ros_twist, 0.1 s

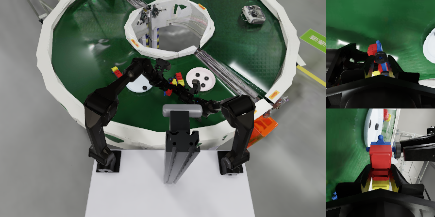R 382 -10 97, 66 71 -23, 1 30 95, 31. L 360 29 127, 17 -39 -91, 60 77 -22, 27. Camera -191 30 936, 47 0 -88, 3 -100 1

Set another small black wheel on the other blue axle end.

right_twist: {linear: {x: 0.000, y: -0.002, z: -0.004}, angular: {x: -0.02, y: 0.02, z: -0.01}}
right_gripper: {position: 0.015}
left_twist: {linear: {x: -0.003, y: 0.000, z: 0.001}, angular: {x: 0.00, y: 0.00, z: 0.00}}
left_gripper: {position: 0.015}
